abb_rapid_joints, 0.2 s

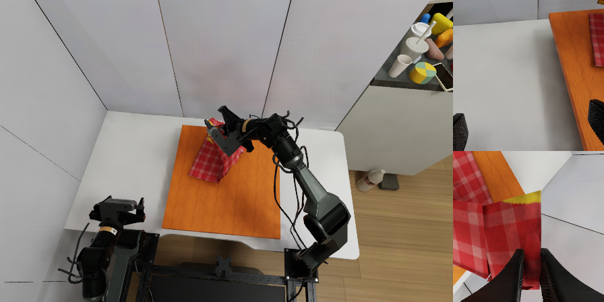R joints 41 97 -113 8 66 -104, 327 21 411, 39 56 -73, 41 60 68, 12. L joints 0 -2 -28 3 65 0, 106 326 266, 84 7 -54, 6 -100 -5, 100. Camera -104 -17 1090, 47 3 -88, 10 -99 2
T_ROB_R: MoveAbsJ [40.8,97.4,-113.3,8.3,66.5,-103.7], vmax, fine, tool0;
T_ROB_R: g_MoveTo 11.6;
T_ROB_L: MoveAbsJ [0.1,-1.6,-28.4,3.4,64.6,-0.1], vmax, fine, tool0;
T_ROB_L: g_MoveTo 99.8;

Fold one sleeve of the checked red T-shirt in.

T_ROB_R: MoveAbsJ [38.4,98.0,-124.8,6.0,62.5,-112.1], vmax, fine, tool0;
T_ROB_R: g_MoveTo 0.0;
